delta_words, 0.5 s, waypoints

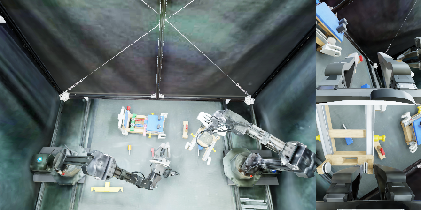R 266 1029 370, -20 98 7, -82 -20 53, 17. L 73 1105 307, 40 -4 91, 44 -87 -23, 39. Camera 1236, 3 90 44, 100 -3 0

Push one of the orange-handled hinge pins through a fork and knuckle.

R left 13 down 23 near 12 tipaway 3 ccw 4 tipright 2 close 16 L left 10 down 15 tipnear 7 ccw 6 tipleft 18 open 1
